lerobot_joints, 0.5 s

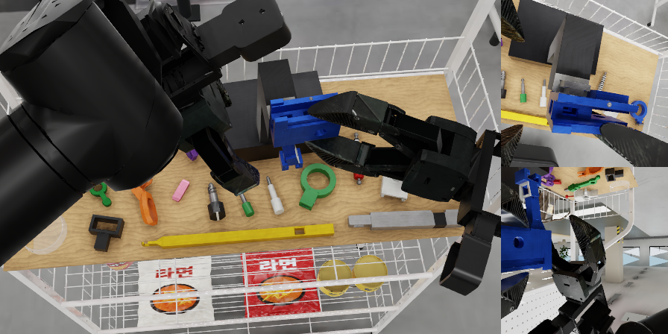R joints -38 -40 48 -68 47 -48 -17, 548 -51 222, 40 92 1, 1 -1 100, 56. L joints -68 21 -68 -80 17 64 -57, 564 19 154, 11 -41 -91, -97 -26 0, 94. Camera 239 38 774, 43 -3 -90, -8 -100 0
{"right_j1.pos": -37.5, "right_j2.pos": -40.0, "right_j3.pos": 48.4, "right_j4.pos": -68.3, "right_j5.pos": 47.5, "right_j6.pos": -47.5, "right_j7.pos": -16.9, "right_grip.pos": 59, "left_j1.pos": -68.2, "left_j2.pos": 21.1, "left_j3.pos": -68.3, "left_j4.pos": -79.9, "left_j5.pos": 17.0, "left_j6.pos": 63.6, "left_j7.pos": -56.7, "left_grip.pos": 100}

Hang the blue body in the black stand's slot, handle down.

{"right_j1.pos": -37.9, "right_j2.pos": -38.4, "right_j3.pos": 49.6, "right_j4.pos": -64.6, "right_j5.pos": 50.6, "right_j6.pos": -48.2, "right_j7.pos": -20.5, "right_grip.pos": 57, "left_j1.pos": -68.2, "left_j2.pos": 21.1, "left_j3.pos": -68.3, "left_j4.pos": -79.9, "left_j5.pos": 17.0, "left_j6.pos": 63.6, "left_j7.pos": -56.7, "left_grip.pos": 100}
